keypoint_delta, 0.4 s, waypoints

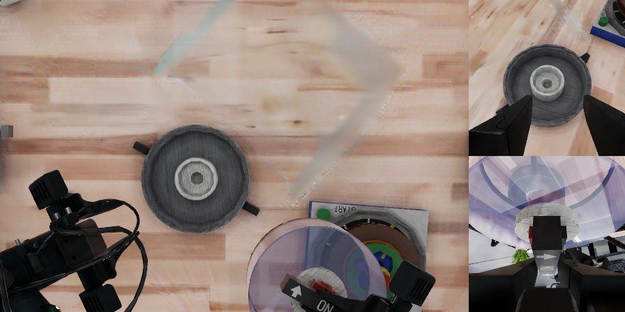R 98 558 -165, -63 69 36, -50 0 -87, 18. L -144 659 -85, 64 70 30, 42 0 -91, 38. Camera 856, 0 100 0, 100 0 0

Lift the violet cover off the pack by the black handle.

R407549601495502488512502520 L500500500502500496498500504
